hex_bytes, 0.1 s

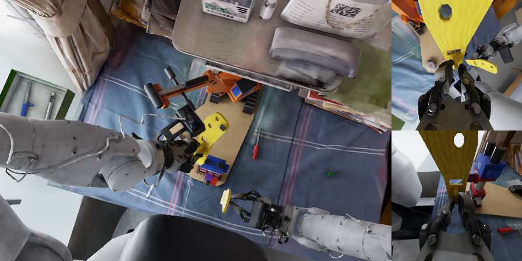R 98 1053 -27, -93 18 32, 32 0 95, 8. L 0 898 88, 62 77 14, 57 -32 -76, 9. Camera 1192, 0 99 16, 100 0 0

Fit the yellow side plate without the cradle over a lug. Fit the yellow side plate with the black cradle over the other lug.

800800800800800800FFF74B7D281C79E8298CEFFF
